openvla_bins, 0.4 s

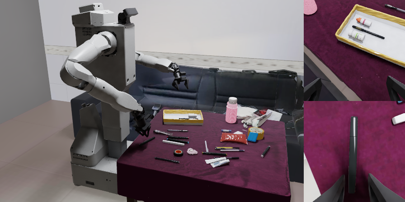R -43 217 1774, 23 78 58, 78 21 -60, 31. L 258 -106 2307, 29 85 -44, -93 13 -35, 89. Base. Head 0 60. Camera 880, 0 -94 -34

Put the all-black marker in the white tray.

128 130 126 126 129 128 88 128 128 128 128 128 128 253 128 128 128 128 128
